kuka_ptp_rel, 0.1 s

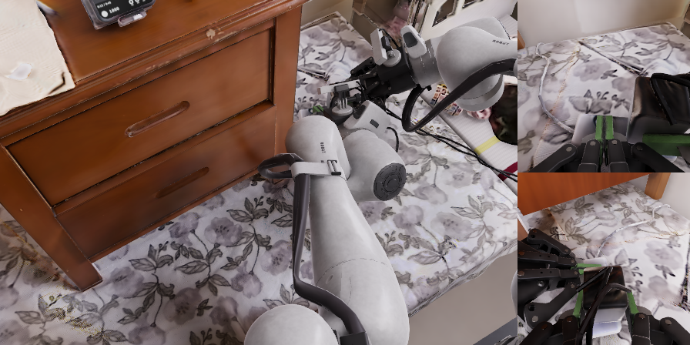R joints 94 -77 -114 -113 -17 145 -88, 630 -399 71, 38 74 -55, 89 -45 1, 41. L joints 101 -89 -123 -57 2 167 -77, 637 -345 47, 85 -17 -50, -20 -98 0, 0. Camera 85 107 924, 46 -25 -85, -48 -88 0

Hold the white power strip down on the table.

R: PTP_REL {A1 -0.24, A2 0.16, A3 0.37, A4 -0.21, A5 -0.03, A6 -0.16, A7 0.32}
R: GRIP(1.5)
L: PTP_REL {A1 0.06, A2 -0.01, A3 -0.09, A4 0.03, A5 0.17, A6 -0.03, A7 -0.11}
L: GRIP(0.0)
